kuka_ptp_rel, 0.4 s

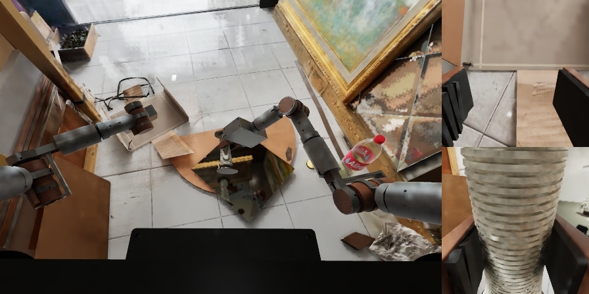R joints -65 96 91 -65 36 84 2, 591 -14 259, -5 65 -75, 14 -74 -65, 33. L joints -118 -75 142 -68 -1 77 -95, 741 373 203, 41 29 -86, 59 -80 1, 52. Torso joints 20. Base. Camera 154 -2 959, 53 1 -85, 1 -100 -1

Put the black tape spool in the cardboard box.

R: GRIP(0.0)
L: GRIP(52.3)
SET_base({forward 12.4, left -14.0, turn_left -0.36})
